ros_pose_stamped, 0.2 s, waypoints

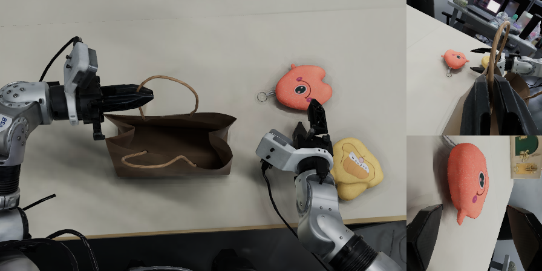R 336 -223 55, 90 -5 -43, 41 -25 88, 57. L 330 41 208, 10 -98 -14, -89 -15 44, 4. Camera 91 -37 936, 24 -1 -97, -3 -100 0
right_pose: {position: {x: 0.3361, y: -0.2231, z: 0.0551}, orientation: {x: 0.676, y: 0.509, z: 0.406, w: 0.343}}
right_gripper: {position: 0.0573}
left_pose: {position: {x: 0.3302, y: 0.0407, z: 0.2083}, orientation: {x: 0.661, y: -0.367, z: 0.374, w: 0.538}}
left_gripper: {position: 0.0036}

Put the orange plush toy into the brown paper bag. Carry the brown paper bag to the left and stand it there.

right_pose: {position: {x: 0.3369, y: -0.2230, z: 0.0489}, orientation: {x: 0.666, y: 0.514, z: 0.404, w: 0.360}}
right_gripper: {position: 0.0580}
left_pose: {position: {x: 0.3301, y: 0.0406, z: 0.2085}, orientation: {x: 0.661, y: -0.367, z: 0.374, w: 0.537}}
left_gripper: {position: 0.0000}
